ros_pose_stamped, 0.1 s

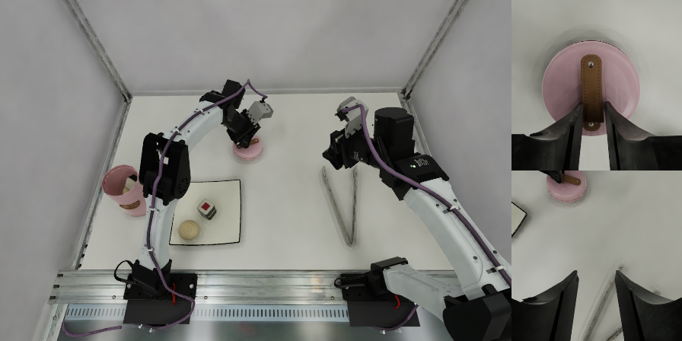R 306 -167 240, 68 54 -49, 62 -78 0, 36. L 461 73 62, 18 -46 -87, -90 -44 5, 21. Camera -104 12 846, 50 3 -87, 1 -100 -3
right_pose: {position: {x: 0.3062, y: -0.1673, z: 0.2398}, orientation: {x: -0.815, y: -0.282, z: -0.477, w: 0.168}}
right_gripper: {position: 0.0364}
left_pose: {position: {x: 0.4615, y: 0.0728, z: 0.0615}, orientation: {x: 0.823, y: -0.508, z: 0.202, w: 0.153}}
left_gripper: {position: 0.0210}

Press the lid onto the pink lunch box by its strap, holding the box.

right_pose: {position: {x: 0.3063, y: -0.1671, z: 0.2400}, orientation: {x: -0.815, y: -0.283, z: -0.477, w: 0.168}}
right_gripper: {position: 0.0362}
left_pose: {position: {x: 0.4702, y: 0.0688, z: 0.0867}, orientation: {x: 0.815, y: -0.509, z: 0.231, w: 0.150}}
left_gripper: {position: 0.0000}
